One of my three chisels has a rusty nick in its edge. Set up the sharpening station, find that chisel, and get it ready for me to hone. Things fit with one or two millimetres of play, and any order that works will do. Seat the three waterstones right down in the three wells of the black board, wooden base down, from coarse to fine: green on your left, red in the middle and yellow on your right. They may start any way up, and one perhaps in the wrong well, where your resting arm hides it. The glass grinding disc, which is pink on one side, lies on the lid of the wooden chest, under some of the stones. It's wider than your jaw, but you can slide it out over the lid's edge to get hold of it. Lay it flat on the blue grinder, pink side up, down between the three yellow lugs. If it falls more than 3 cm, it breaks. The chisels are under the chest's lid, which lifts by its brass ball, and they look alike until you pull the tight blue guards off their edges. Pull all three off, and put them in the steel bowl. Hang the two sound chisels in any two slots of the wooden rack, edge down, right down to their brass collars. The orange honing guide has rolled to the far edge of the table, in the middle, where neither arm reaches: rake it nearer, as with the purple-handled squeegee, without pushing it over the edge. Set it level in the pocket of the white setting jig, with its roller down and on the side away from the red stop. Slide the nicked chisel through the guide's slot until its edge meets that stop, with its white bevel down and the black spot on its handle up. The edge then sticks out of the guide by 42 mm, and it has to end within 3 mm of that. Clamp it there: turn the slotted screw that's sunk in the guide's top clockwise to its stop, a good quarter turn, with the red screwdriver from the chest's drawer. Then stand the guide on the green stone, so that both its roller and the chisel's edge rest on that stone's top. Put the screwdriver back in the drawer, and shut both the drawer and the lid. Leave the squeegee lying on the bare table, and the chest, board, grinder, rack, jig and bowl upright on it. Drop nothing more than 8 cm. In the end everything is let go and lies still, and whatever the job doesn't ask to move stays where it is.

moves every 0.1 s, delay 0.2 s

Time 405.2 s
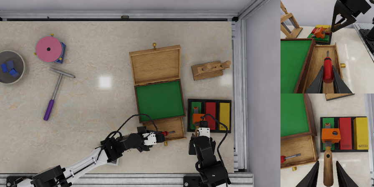C588 R564784222500586550600501498041 L527793221588545514516499401019

R492490514499500496500 L497508498
R489494523500499496500 L497510498
R486492529504499497500 L497512498
R482486538508499499500 L497513498
R486486531508499499500 L497514498
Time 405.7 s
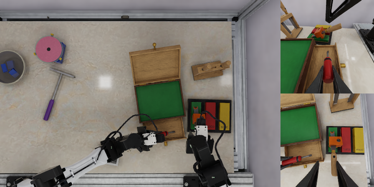C588 R559778227501587550600499500041 L527793221588545514516500401019

R485486533508499500500 L496516497
R484486534508498499500 L496518497
R480484541509498499500 L496520497
R484488533508498499500 L496519497
R485487533508497499496 L496520497
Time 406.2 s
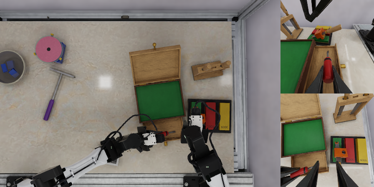C588 R553774240499583556600500501041 L528792222589544514516500401019

R484486534509497499500 L496521497
R480483541510497498500 L496522497
R484487532508497498500 L496521497
R484487532508497498500 L496520497
R483486533508497498500 L495519497
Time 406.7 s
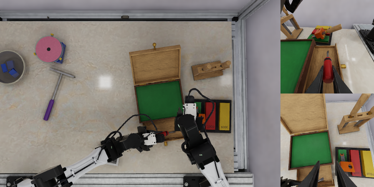C588 R546771253497578562600501503038 L528793222589544514516500401019

R479483541510496498500 L495519497
R484488532508497498500 L496519497
R484488531508497498500 L496518497
R483486533508497498500 L498512498
R479482541510496498500 L498509498
